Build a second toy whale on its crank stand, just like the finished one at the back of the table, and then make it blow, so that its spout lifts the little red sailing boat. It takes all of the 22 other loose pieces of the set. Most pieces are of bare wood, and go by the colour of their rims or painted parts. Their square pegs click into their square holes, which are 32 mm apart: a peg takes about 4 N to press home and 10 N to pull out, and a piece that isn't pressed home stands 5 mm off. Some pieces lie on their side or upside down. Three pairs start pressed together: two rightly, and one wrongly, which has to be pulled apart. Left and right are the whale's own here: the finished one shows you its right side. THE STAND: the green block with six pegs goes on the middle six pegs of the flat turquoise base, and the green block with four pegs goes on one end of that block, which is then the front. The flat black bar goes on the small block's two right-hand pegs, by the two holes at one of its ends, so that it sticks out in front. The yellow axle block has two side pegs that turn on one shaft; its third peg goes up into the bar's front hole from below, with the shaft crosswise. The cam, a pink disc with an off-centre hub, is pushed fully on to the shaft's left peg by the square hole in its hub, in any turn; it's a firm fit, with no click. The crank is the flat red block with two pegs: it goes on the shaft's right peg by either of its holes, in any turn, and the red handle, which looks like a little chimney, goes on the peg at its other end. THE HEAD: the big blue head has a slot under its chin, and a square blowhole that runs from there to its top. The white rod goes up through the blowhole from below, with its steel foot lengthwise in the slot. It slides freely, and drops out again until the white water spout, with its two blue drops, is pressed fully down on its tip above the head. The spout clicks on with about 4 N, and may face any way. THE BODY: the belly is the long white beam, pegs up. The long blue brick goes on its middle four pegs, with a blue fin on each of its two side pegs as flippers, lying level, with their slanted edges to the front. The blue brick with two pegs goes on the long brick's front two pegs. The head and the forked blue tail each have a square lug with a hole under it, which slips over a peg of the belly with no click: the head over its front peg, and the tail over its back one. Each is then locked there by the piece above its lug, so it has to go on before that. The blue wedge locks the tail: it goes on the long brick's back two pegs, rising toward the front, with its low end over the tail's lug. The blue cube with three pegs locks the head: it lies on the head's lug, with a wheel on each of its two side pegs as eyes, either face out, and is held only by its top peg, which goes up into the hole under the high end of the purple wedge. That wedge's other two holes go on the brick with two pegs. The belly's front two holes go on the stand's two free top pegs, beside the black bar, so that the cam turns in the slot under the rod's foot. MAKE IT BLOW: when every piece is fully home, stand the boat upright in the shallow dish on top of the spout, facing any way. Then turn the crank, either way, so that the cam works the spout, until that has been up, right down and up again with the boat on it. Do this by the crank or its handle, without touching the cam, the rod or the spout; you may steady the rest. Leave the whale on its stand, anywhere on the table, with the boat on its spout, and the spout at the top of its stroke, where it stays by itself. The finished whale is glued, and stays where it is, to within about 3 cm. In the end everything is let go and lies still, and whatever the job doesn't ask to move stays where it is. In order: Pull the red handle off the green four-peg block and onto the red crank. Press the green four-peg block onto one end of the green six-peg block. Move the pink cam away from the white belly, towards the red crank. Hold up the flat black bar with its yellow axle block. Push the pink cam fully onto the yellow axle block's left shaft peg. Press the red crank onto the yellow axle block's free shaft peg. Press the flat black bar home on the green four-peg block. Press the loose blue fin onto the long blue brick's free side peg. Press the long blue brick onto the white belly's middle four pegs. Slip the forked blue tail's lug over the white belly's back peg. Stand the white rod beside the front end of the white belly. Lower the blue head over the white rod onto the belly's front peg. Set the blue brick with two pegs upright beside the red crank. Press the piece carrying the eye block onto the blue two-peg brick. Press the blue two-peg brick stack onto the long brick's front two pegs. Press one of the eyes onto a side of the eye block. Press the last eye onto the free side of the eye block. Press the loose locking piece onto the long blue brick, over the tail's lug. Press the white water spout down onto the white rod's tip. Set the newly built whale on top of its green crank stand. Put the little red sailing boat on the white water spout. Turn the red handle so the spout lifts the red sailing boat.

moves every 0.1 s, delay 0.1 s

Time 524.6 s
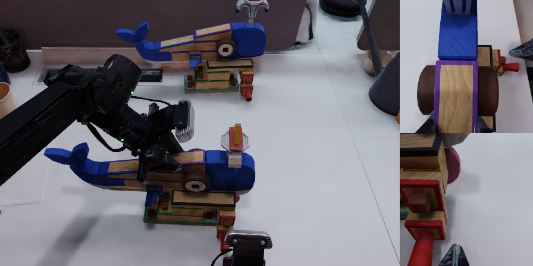C550 R522668319504544590600501495000 L493635345569573497496500400031

R500503500
R500503500
R501503499
R501502499
hold
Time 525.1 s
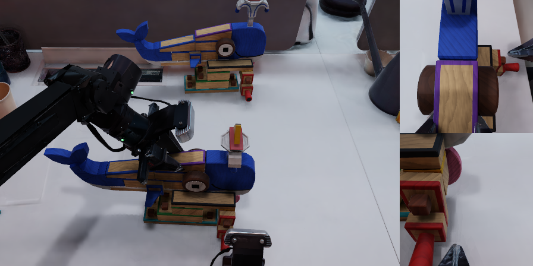C550 R521668319503544590600501496000 L493635345569573497496500400031

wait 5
R494505500
R487510501501500500500
R485510501
R486506501
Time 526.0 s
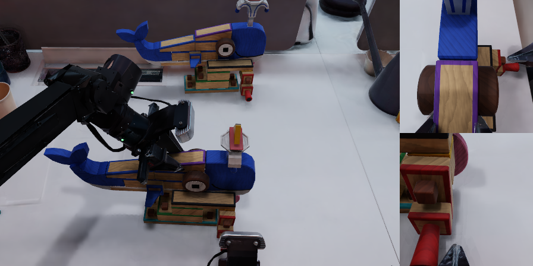C550 R518673319503545589600499497000 L493635345569573497496500400031

R485501502
R482499502
R481494501
R481490501
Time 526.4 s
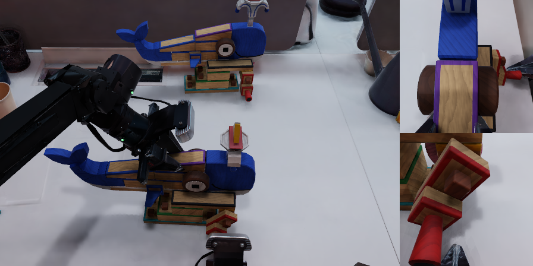C550 R512673320503544590600500497000 L493635345569573497496500400031

R483485501
R485483502
R489481502
R491478502502502501500
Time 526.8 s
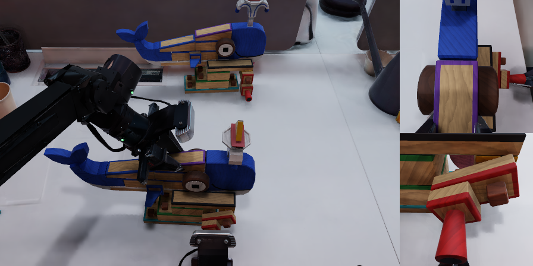C550 R506670319502546589600499498000 L493635345569573497496500400031

R495477502503502501500
R497477503503502501500
R502475503503502501500
R505473503503502501500
